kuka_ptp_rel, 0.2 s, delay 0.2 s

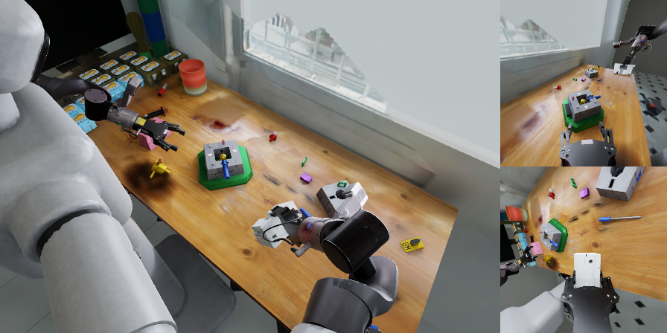R joints 35 102 -52 -112 139 57 -7, 310 -307 157, 17 56 -81, -10 -81 -58, 54. L joints -65 89 110 -126 -60 -10 -8, 325 139 119, 51 -76 -41, -81 -58 7, 70. Camera 49 -447 735, 45 43 -78, 69 -73 0

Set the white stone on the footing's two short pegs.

R: PTP_REL {A1 -0.05, A2 -1.80, A3 -0.49, A4 0.68, A5 0.31, A6 0.39, A7 2.31}
R: GRIP(13.5)
L: PTP_REL {A1 0.59, A2 -0.98, A3 0.42, A4 1.94, A5 1.80, A6 -4.86, A7 -1.18}
L: GRIP(70.6)
